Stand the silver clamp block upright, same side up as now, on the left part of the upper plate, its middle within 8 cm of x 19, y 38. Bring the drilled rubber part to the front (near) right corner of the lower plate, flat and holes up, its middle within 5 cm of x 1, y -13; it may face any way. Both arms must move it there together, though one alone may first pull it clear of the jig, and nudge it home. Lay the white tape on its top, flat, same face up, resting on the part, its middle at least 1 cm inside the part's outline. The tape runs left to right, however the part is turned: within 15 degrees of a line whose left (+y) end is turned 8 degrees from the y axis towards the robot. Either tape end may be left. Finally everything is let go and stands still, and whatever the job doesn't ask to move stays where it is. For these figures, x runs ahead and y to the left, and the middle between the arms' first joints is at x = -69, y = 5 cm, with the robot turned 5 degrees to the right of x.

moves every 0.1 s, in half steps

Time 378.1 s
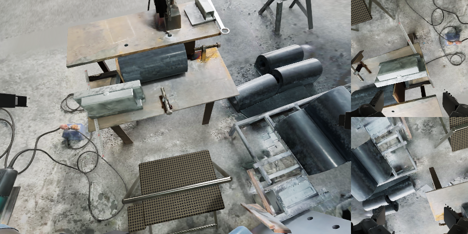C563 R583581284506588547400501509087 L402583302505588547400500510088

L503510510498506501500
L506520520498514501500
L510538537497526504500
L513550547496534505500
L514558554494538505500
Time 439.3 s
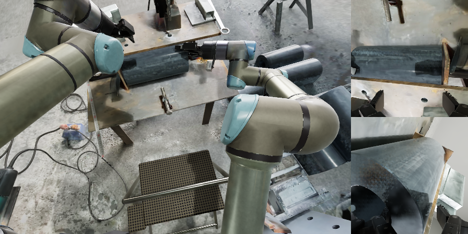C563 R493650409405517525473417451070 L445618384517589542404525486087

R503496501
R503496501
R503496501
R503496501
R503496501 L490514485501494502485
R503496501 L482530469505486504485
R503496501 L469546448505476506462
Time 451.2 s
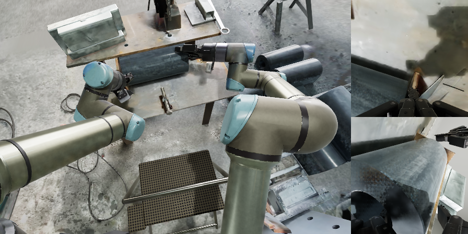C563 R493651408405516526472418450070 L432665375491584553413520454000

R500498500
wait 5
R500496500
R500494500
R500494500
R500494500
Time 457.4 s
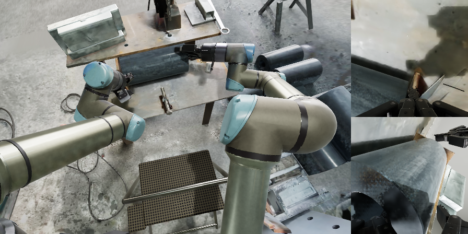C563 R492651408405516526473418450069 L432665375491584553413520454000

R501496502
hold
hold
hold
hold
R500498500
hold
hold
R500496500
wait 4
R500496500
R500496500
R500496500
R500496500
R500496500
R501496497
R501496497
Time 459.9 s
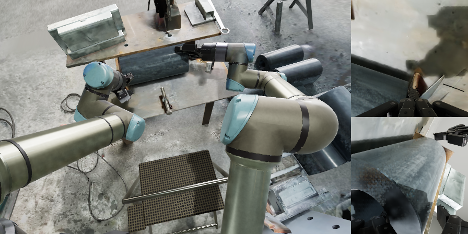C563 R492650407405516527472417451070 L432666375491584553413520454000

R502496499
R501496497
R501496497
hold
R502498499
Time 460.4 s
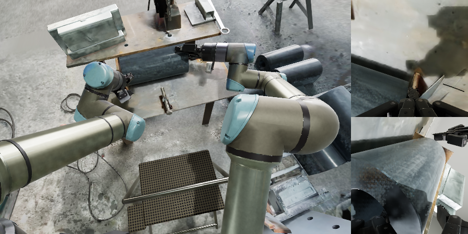C563 R493650407405516527472417451070 L432666375491584553413520454000

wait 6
R499498498 L501500502
hold
L503498501
hold
L503496501
L504496500
L505496502
L504496500
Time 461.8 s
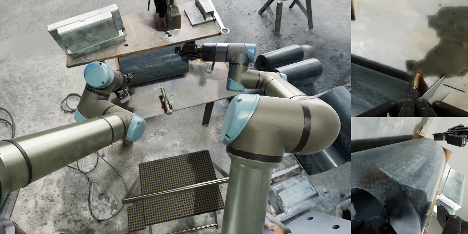C563 R493650407405516527472418451070 L433666375491584553413520454000

R500498500500502500500
L502498499
L502500499
R500502500 L504500500
R502502499 L504500500
L506500499
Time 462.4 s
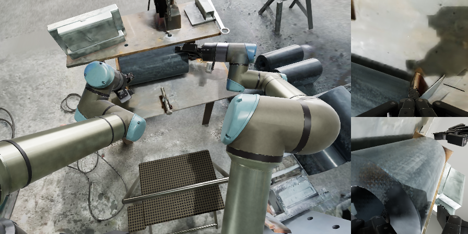C563 R493649407405517528471418451070 L433665375491584553414519454000

R502502499 L506500499
R502500499 L506500499
R504500498 L506500499
R504500498 L506500499
R504500498 L506500499
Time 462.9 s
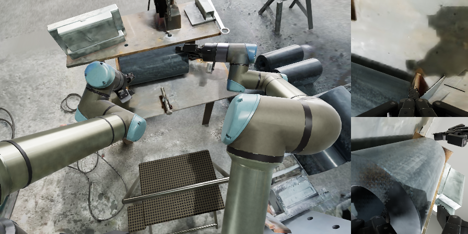C563 R493649407405516528471418451070 L433665375491584553414519454000

L506500499
R504500498 L506500499
R504500498 L506500499
R504500498 L507500501
R504500500500502500500 L504500500
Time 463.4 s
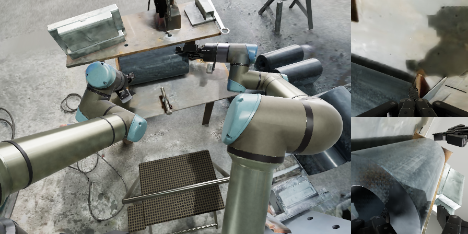C563 R494649406405516528471418451070 L434665375491584553413520454000

R504500500
R504500500 L502502499
R504504500
R500500500 L500500500
hold
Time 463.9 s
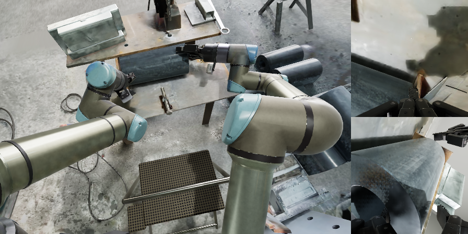C563 R494649406406516528471418451070 L434665375491584553413520454000

R498500501
R498504501
R498506501
R498508501
R497508499
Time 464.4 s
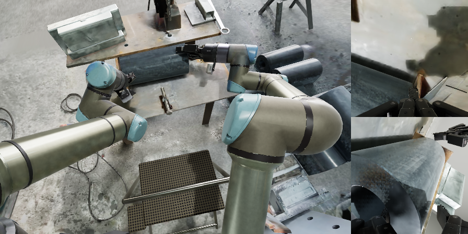C563 R494649406406516529471418451070 L434665375491584553413520454000

R499510498
R499512498
R488512504
R488512504
R490512503
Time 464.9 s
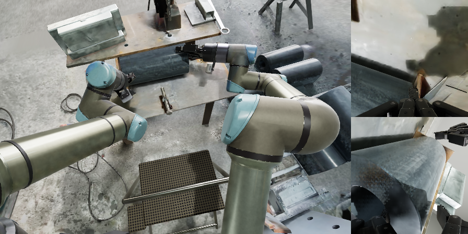C563 R494649407406516529471418451070 L434665375491584553413520454000

R492512497498498501510
R492514497498498501510 L497500499
R493514499497500499510 L496500497
R500520500 L496500497
R500514500
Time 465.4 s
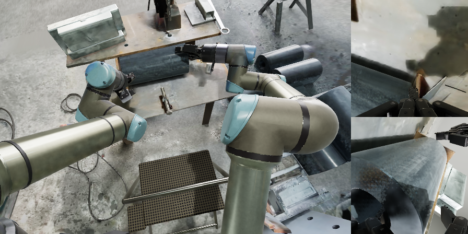C563 R493650407406517529471418451080 L434665375491584553413520454000

R499508498
R498504501
R498504501
R498504501
R500504500
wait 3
R501500497501500502494 L498504501500508500500
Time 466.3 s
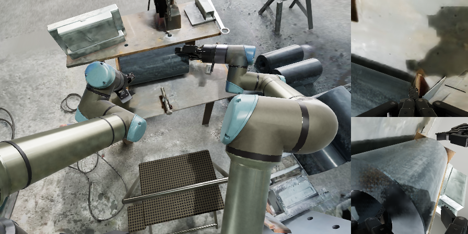C563 R493651407406517529471418451080 L434665375491584553413520454000

R501500497501500502494 L496508500500516500500
R501498497501498502490 L494510501500522500500
R502496499500500500495 L496514500498522501500
R502494499503500501495 L498510501498514501500
R502490499 L499506503500506500500
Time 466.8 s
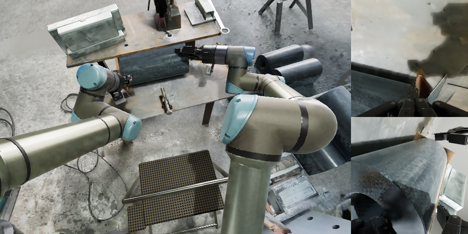C563 R493651406405516528471418451070 L433666375499584554408520467000

R502494499 L501504502
L501504502
L503504501
R500500500 L500500500
L500500500
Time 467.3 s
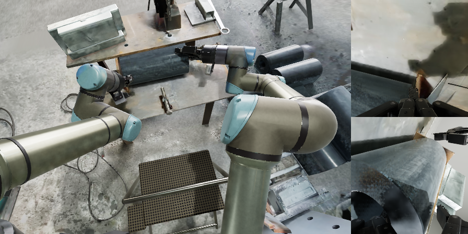C563 R493651406405516529472418450070 L433666375499584554408520467000

hold
hold
hold
hold
R500500500500500500510 L498500501
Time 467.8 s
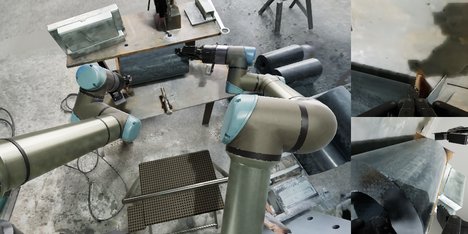C563 R493651406405515529472418450070 L433666375499584554408520467000

R500502500500500500510 L497500499
R500502500500500500510 L496500500
L495500498
hold
hold
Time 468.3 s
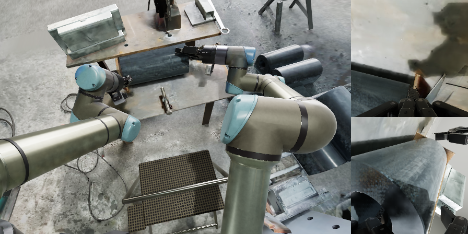C563 R493651406405515529472418450080 L432666374499584554408520467000

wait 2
R500500500500500500495 L501500502
R500498500499500498495 L499502503
R500496500499500498490
R500494500499500498495 L499504503
R500494500500500500495 L502502504
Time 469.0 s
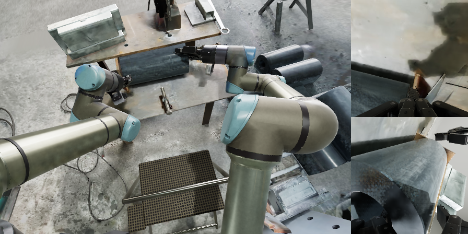C563 R493651406406516528471418451070 L432666375499584554408520467000

R500494500 L500502504
R500496500 L500502504
R500496500 L499504503
R500496500 L501504502
hold
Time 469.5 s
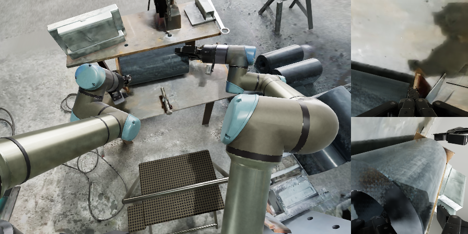C563 R493651406406516529471418451069 L432667375499584554408520467000

L503502501
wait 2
L503500501
hold
L504500500
hold
L504498500
L504498500
hold
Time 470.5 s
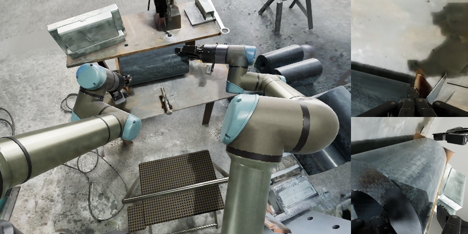C563 R493650406406516529471418451070 L432667375498584554408520467000

hold
hold
hold
R500498500
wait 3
R500498500
hold
hold
R500496500 L503498501
L503498501
R502496499 L504498500
R502496499 L505498502
R502496499 L505496502
R501496502 L505496502
R501496502 L505496502
R501496502 L505496502
L505498502
L505498502
L504498500
L504496500
L505496502
L505498502
L503498501
L503498501
L503496501
L505496502
L505498502
L505498502
R502496499 L505498502
R502496499 L505498502
R502496499 L505498502
R502496499 L505498502
R502496499 L505498502
R502496499 L505498502
L505498502
L505498502
L505498502
L505498502
L505498502
L505498502
L505498502
L505498502
L505498502
L505498502
L505498502
L505498502
R503496501 L507498501
R503496501 L507498501
R503496501 L507498501
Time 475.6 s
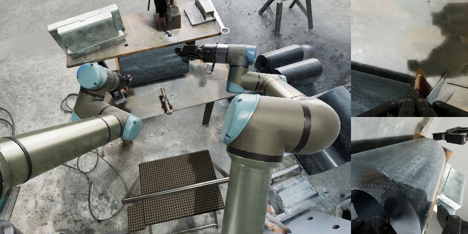C563 R493650406405516528471418451070 L432667375498584554408519466000

L507498501
R503498501 L510498502
R500500500 L500500500
L500500500
R498502501 L496500497
R498504501 L487500500
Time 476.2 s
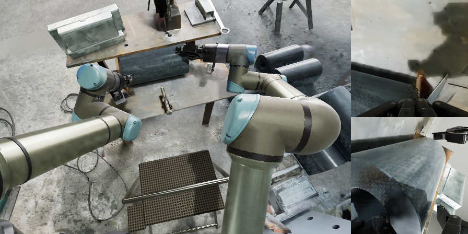C563 R494650406406516529471418451070 L433667375499584554408520467000

R489506497 L476502501
R489508497 L480502501
R480510492 L491502500
R482510491 L496502497
R485512492 L496502497
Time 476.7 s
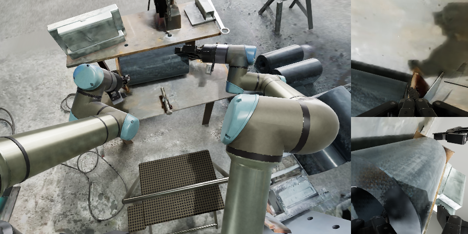C563 R493650406406516529471418450070 L430667375499584554408520467000

R479514490
R477514489
R482512491
R482514491498498501510 L497500499
R483514493497500499510 L496498500
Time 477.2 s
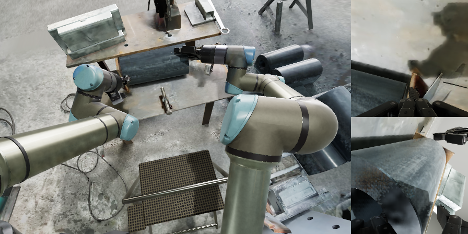C563 R492650405406516529471418450075 L430667375499584554408520467000

R488514495498498501510 L496498500
R489518497
R497516499
R498516501
R497516499
